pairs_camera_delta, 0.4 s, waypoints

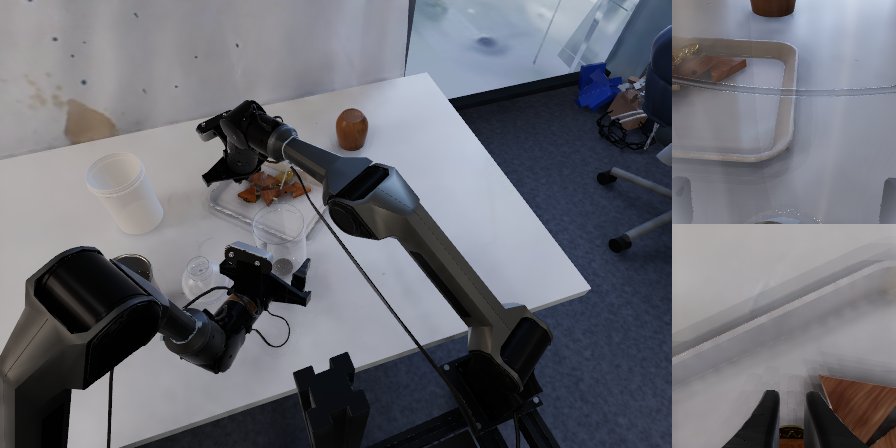R -200 -102 910, -23 28 93, 80 -49 34, 10. L -95 62 779, 36 -50 79, 92 32 -22, 82. Camera 718, 0 -59 -81

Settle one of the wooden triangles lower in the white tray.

R: position x=-5 y=+12 z=+16 rotation rx=-0.2 ry=-0.5 rz=+0.4 grip=-1 | L: position x=+0 y=+0 z=+0 grip=-10
